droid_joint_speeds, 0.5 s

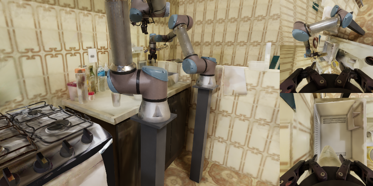R joints 60 -54 72 -107 -90 -29, 691 -636 333, -1 0 -100, 1 100 0, 82. L joints 28 -106 116 -154 -96 -86, 350 -45 651, 30 -76 -58, -22 54 -82, 87. Camera -404 1016 546, 59 -76 -28, -79 -61 0

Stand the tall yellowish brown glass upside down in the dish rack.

[0.00, 0.00, 0.01, -0.02, 0.00, 0.00, 0.52, 0.00, 0.00, 0.00, 0.00, 0.00, 0.00, 0.00]
